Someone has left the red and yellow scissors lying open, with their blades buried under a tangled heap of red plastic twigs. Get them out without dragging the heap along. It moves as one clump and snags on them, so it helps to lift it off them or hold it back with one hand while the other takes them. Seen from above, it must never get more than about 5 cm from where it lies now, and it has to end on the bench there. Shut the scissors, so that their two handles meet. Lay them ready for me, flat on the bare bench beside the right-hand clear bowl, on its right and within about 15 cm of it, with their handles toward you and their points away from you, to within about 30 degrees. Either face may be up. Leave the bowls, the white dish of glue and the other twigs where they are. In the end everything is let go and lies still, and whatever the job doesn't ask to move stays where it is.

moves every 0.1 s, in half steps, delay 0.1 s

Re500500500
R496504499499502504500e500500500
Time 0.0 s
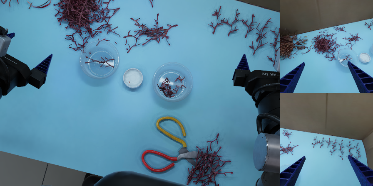C582 R578697307508558581600497492104e563694203 L440699313538558572588503452104e396673203

R490508497499504508500e500500498
R484510498497504510500e500500498
R481514495496506513500e502500498
R477518493494508517500e502500498
R473522494495508519500e501500496
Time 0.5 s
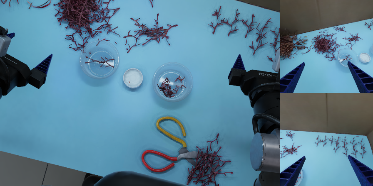C582 R575699306507560580599506487104e563694203 L440699313538558572588503452104e396673203

R470526490493510521500e501500494
R466528487491512523500e501500494
R464530485489514526500e501500496
R461532483490514528500e501500494
R459534481488516528500e503500494
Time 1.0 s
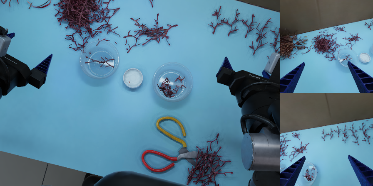C582 R566705304502566575593526475104e563694202 L440699313538558572588503452104e396673203

R457536478486518528500e503500494
R456536476484520530500e501500494
R456538472482522531500e501500494
R455538470482522529500e503500492
R453538466482524529500e503500490
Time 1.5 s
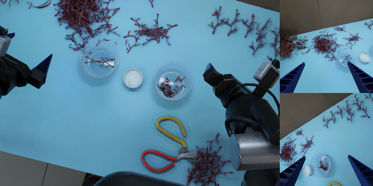C582 R555714298496575566575546453104e563694201 L440699313538558572588503452104e396673203

R453540464480526529500e503500490
R454540462478526527500e501500492
R456538458477526525500e501500492
R456536456477528525500e503500490
R458536455477528523500e503500490
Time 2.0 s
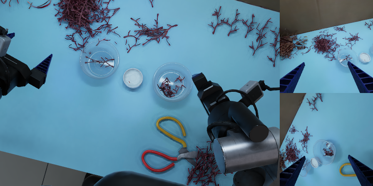C582 R544723289490584553546551428104e564694199 L440699313538558572588503452104e396673203

R459536453477530521500e503500492
R461536451474530520500e501500492
R463534451474528518500e501500492
R465530452476530515500e501500492
R469530450476530513500e503500490
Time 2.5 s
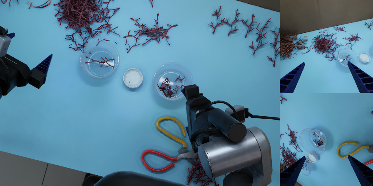C582 R532732276486592536510537408104e564694197 L440699313538558572588503452104e396673203

R471528449478528513500e503500490
R473526451477526511500e503500490
R475524453477526509500e501500494
R478522457479526507500e501500494
R480520456480524505500e503500492
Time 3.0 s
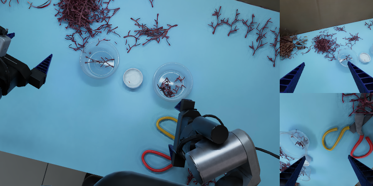C582 R526738266485596523484520403104e564694195 L440699313538558572588503452104e396673203

R482518458482520504500e503500492
R485516462484518504500e503500492
R487514465486518502500e501500494
R490512469486516502500e501500494
R492510475488512502500e501500496
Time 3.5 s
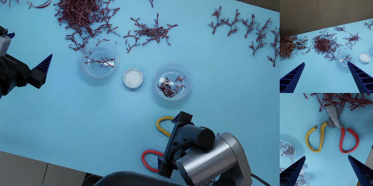C582 R522741257484598512465506406104e565694193 L440699313538558572588503452104e396673203

R495508478492510501500e501500496
R496506482494508501500e501500496
R497504490e500500498
R499502496e500500500
R499502496
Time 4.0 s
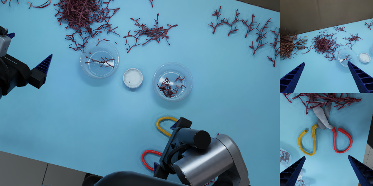C582 R521742253484598508458500409104e565693193 L440699313538558572588503452104e396673203

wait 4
R504514501500498500491
R509528505500498500491
R510540503498498498494e537490507
R510546503e544490508
R506540503
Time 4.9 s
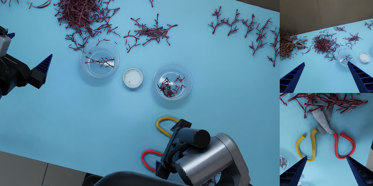C582 R522749254484598507459500409095e569693193 L440699313538558572588503452104e396673203

R500532500
R500522500
R502514498e517494504
R500506500e517494506
hold
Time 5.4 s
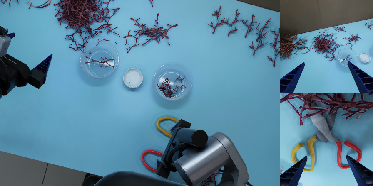C582 R523755254485599507459500409095e572692193 L440699313538558572588503452104e396673203

hold
hold
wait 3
R500500500500500502460
R500500500500500502460
R504502499500500500460
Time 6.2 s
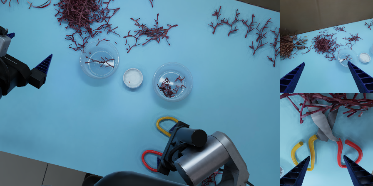C582 R522755254484598507460500408072e573691194 L440699313538558572588503452104e396673203

R502502498500500500460
R502500498500500500460
R502500500500500500465
R500500500500500500473
R500500500500500500473
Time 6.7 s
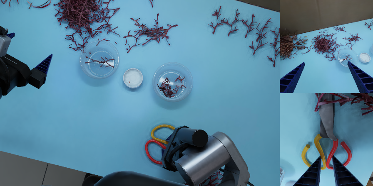C582 R523755254484598507460500408028e574691193 L440699313538558572588503452104e396673203

R500500500500500500473
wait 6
R498480500506500513490
R496458503512500527490
R499448504517502532490
R495446505517502534490
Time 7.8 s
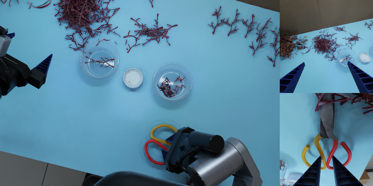C582 R522750254471595512461500408028e577689188 L440699313538558572588503452104e396673203

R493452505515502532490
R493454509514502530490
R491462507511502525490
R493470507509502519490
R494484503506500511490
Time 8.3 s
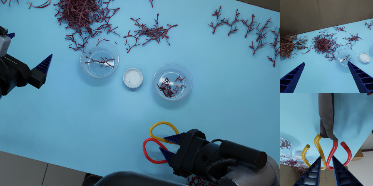C582 R519738255447582523460500408027e583684177 L440699313538558572588503452104e396673203

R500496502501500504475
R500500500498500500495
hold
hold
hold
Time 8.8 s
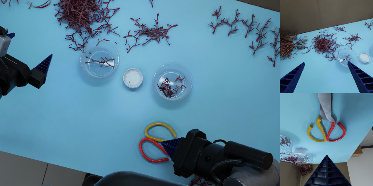C582 R519737255445580524460500408000e583683177 L440699313538558572588503452104e396673203

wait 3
R500508498497500492540
R500518498494500483540
R494526499488500471537
R494534499483500464518
R490532499485498464506
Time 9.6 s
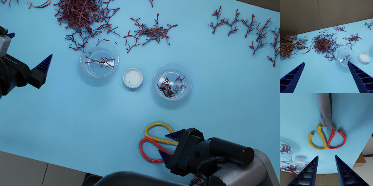C582 R520742255460590518459500409044e580687182 L440699313538558572588503452104e396673203

R494532499485496466500
R492530497488496473500
R496530501491498479500
R498536498494500489500
R498538498e512496513
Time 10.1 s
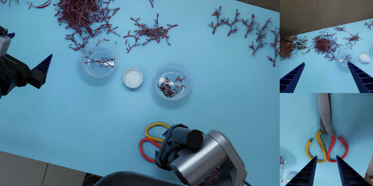C582 R519750255483598508460501408047e572692196 L440699313538558572588503452104e396673203

R499530496e517494508
R502520498
R498508500
hold
hold
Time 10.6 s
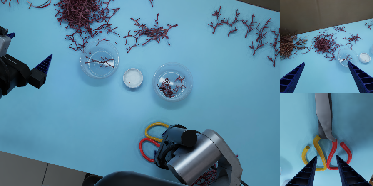C582 R519755255484598507459500409047e574691198 L440699313538558572588503452104e396673203

hold
R500502500500500500460
R500502500500500500460
R500502500500500500466
R500502500500500500472
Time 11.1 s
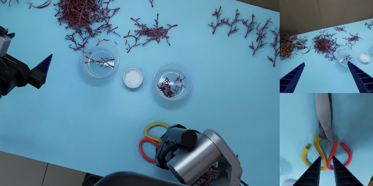C582 R519756255484598507459500409028e574691198 L440699313538558572588503452104e396673203

R500502500500500500472
R500502500500500500472
R492498503
R485496506
R479486507
R475480509e496500533
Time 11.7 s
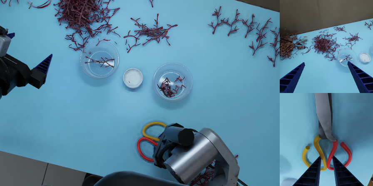C582 R517755256484599507460500409028e573692199 L440699313538558572588503452104e396673203

R483484508e504498526
R497494505
hold
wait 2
R505496503498490500490
R507494507498482500490
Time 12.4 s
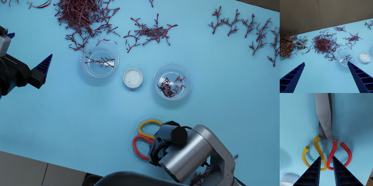C582 R514753257484598507461500408028e573691204 L440699313538558572588503452104e396673203

R517492518502466500490
R521490521502452500490
R530490530502448500490e543466567
R532490528500446500490e544462569
R548494526502446498490
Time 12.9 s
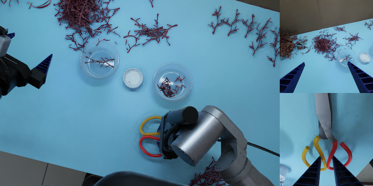C582 R519751261482598500499500400028e580686214 L440699313538558572588503452104e396673203

R553496521502446498490
R561500518500446498490
R559500518500446500490
R559502518500446500490
R559500516500446498490
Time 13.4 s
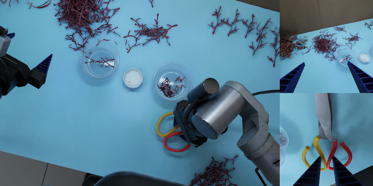C582 R533750265484598491550500413028e589677225 L440699313538558572588503452104e396673203

R555500519502448498490e519462536
R551502519500448498490e513464537
R550504527500450500490
R549504534500454500490
R544504540500460498490
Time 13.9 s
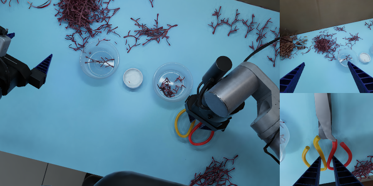C582 R546750270490598485585501448028e591669234 L440699313538558572588503452104e396673203

R532504542500464498490
R523506533500470500490
R520508526500474500490
R513514518500484500490
R506518515500492498490
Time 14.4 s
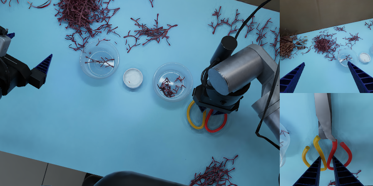C582 R553752279495599483597501475028e587666241 L440699313538558572588503452104e396673203

R503518508
R501516504
R502510502
hold
hold
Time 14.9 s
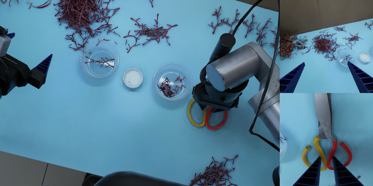C582 R554755280497599483597500478028e585666243 L440699313538558572588503452104e396673203

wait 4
R500500500500500500519
R500500500500500500519
R500500500500500500517
hold
hold
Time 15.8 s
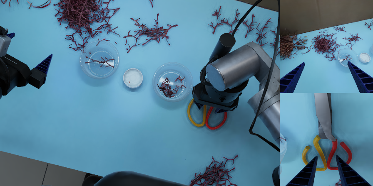C582 R554755281497599483597500478046e585666243 L440699313538558572588503452104e396673203

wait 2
R500482500
R498462502
R500432514493500495500
R497414525488500489500
R496428527493500491500
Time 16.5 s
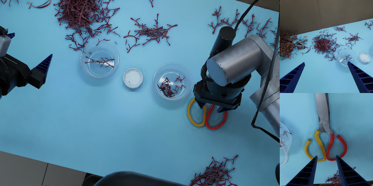C582 R554746281499598479597496478047e585663245 L440699313538558572588503452104e396673203

R498452516495500493500
R501478506e498472518
R499492504e504480512
R506498503
hold
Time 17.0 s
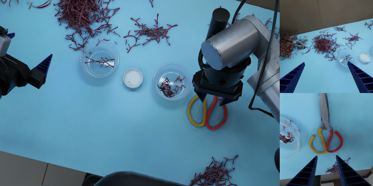C582 R554738284503597476597491478047e582657251 L440699313538558572588503452104e396673203

hold
hold
hold
hold
hold
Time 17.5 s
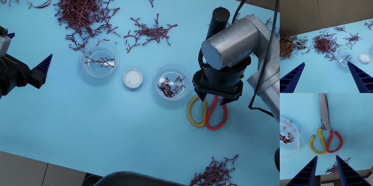C582 R554738284504597476597491478047e582657251 L440699313538558572588503452104e396673203

hold
hold
hold
hold
hold
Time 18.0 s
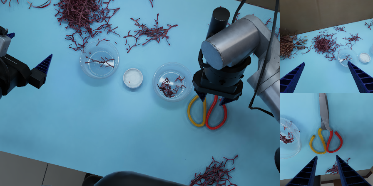C582 R554738284504597476597491478047e582656251 L440699313538558572588503452104e396673203

hold
hold
hold
hold
hold
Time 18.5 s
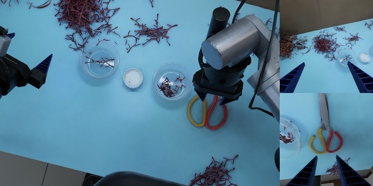C582 R554738284504597476597491478047e582656251 L440699313538558572588503452104e396673203

done
